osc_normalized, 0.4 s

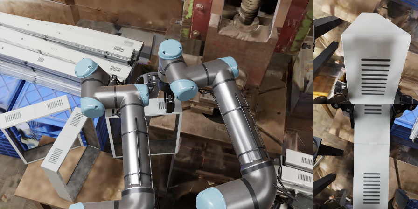R 406 194 533, 0 1 -100, 96 30 1, 87. L 370 326 494, 13 -44 -89, 96 29 0, 72. Camera -392 69 1784, 53 11 -84, 21 -98 0

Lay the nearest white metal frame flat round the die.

[0.012, -0.001, -0.053, 0.000, 0.000, 0.000, -1.00, -0.002, -0.001, 0.001, 0.000, 0.000, 0.000, -0.25]
